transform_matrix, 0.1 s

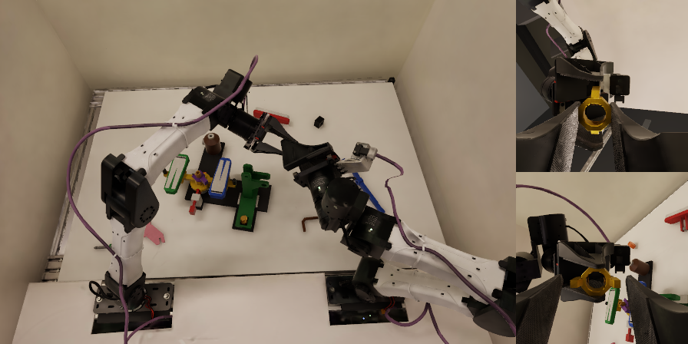R 246 -117 333, 99 15 2, 9 -52 -85, 66. L 259 -104 319, -40 -85 -33, 76 -51 40, 31. Camera -169 -24 945, 51 -1 -86, -4 -100 -1
right matrix: 0.117 0.093 0.989 0.246 -0.840 -0.522 0.148 -0.117 0.530 -0.848 0.017 0.333; gripper: 0.066
left matrix: 0.509 0.762 -0.400 0.259 0.095 -0.512 -0.854 -0.104 -0.855 0.397 -0.333 0.319; gripper: 0.031

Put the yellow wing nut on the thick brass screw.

right matrix: 0.109 0.087 0.990 0.246 -0.840 -0.524 0.138 -0.117 0.531 -0.847 0.016 0.332; gripper: 0.036
left matrix: 0.510 0.762 -0.400 0.259 0.095 -0.512 -0.854 -0.103 -0.855 0.397 -0.333 0.321; gripper: 0.017
